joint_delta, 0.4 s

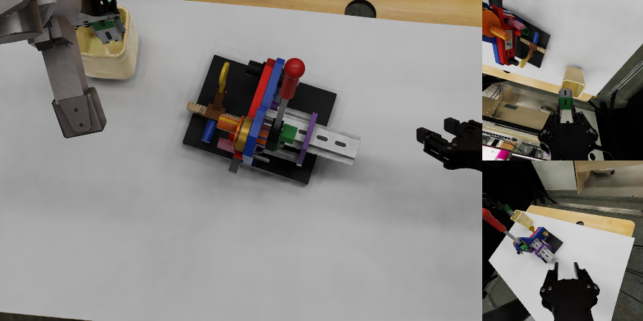R joints 55 82 -89 -110 87 18 7, 401 -232 171, 45 55 -70, 46 -82 -35, 39. L joints -89 50 105 -93 28 -22 -54, 501 215 195, 31 -8 -95, -27 95 -16, 26. Camera 149 -7 1087, 20 2 -98, 10 -99 0

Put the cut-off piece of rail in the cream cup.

R500500500500500500500501 L503528538422685540538474
